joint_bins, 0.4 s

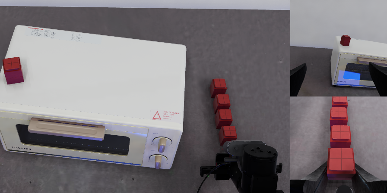R joints 0 103 40 28 0 1, 436 -303 24, 78 0 -63, 0 -100 0, 31. L joints 2 16 23 -7 14 -11, 244 265 273, 97 -23 -4, -22 -95 20, 93. Camera -2 -6 921, 55 -10 -83, -5 -99 9

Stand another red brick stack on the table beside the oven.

128 137 126 138 128 128 0 128 128 128 128 128 128 253
